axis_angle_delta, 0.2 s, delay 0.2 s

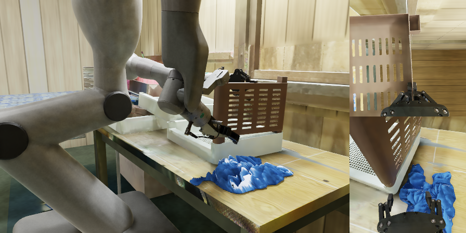R 201 -388 111, 77 30 -56, 36 -93 0, 70. L 378 -321 251, 40 -92 -2, 4 0 100, 2. Camera -290 -981 324, 48 85 -20, 87 -49 -1

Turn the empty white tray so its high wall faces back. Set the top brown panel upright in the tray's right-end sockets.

right position: 0.0 0.0 0.0; rotation: 0.76 -0.36 0.54 0.1; gripper: 7.0
left position: 0.0 0.0 0.3; rotation: -0.19 -0.97 -0.16 0.6; gripper: 0.0
